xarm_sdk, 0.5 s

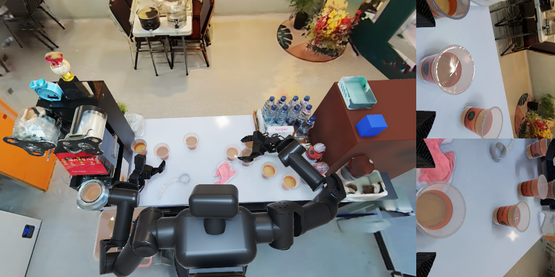R 471 -177 125, 20 75 -63, 97 -25 0, 105. L 438 302 131, 79 -28 -55, -33 -94 1, 105. Camera -93 27 1328, 47 -2 -88, -4 -100 0
right.set_servo_cartesian([471.1, -176.9, 124.7, -180.0, -50.9, 75.4])
right.set_gripper_position(850)
left.set_servo_cartesian([438.0, 301.8, 131.1, 179.4, -56.7, -18.6])
left.set_gripper_position(850)

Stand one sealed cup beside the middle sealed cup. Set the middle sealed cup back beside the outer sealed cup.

right.set_servo_cartesian([471.2, -176.6, 124.7, -179.9, -50.9, 75.3])
left.set_servo_cartesian([470.3, 291.9, 122.4, 179.4, -56.9, -19.4])
